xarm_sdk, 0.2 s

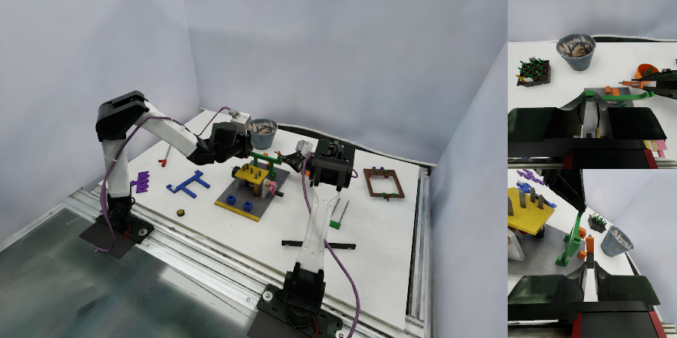R 472 -70 85, 2 100 2, 85 -2 53, 14. L 423 68 133, 98 -2 -21, -2 -100 1, 18. Camera -290 -340 692, 68 37 -63, 47 -88 -1
right.set_servo_cartesian([472.0, -69.6, 85.0, 87.9, -57.8, -179.1])
right.set_gripper_position(133)
left.set_servo_cartesian([423.5, 68.0, 132.6, 176.4, -78.0, 2.5])
left.set_gripper_position(174)

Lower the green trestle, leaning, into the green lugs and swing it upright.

right.set_servo_cartesian([464.3, -59.3, 61.1, 89.1, -61.0, -179.2])
right.set_gripper_position(0)
left.set_servo_cartesian([423.5, 68.0, 132.6, 176.1, -78.1, 2.8])
left.set_gripper_position(0)
